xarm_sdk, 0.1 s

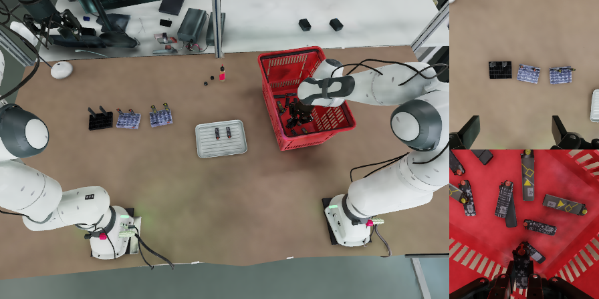R 420 -343 113, -17 21 -96, -71 -70 -2, 19. L 556 552 531, -1 -1 -100, 10 -99 1, 88. Camera -175 15 1166, 41 -1 -91, -5 -100 -1
right.set_servo_cartesian([420.2, -343.3, 113.4, -178.6, 15.5, -44.9])
right.set_gripper_position(187)
left.set_servo_cartesian([556.2, 551.6, 530.5, 179.3, 0.6, 6.0])
left.set_gripper_position(850)

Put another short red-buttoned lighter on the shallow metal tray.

right.set_servo_cartesian([407.7, -347.3, 125.3, -179.7, 15.3, -46.8])
right.set_gripper_position(3)
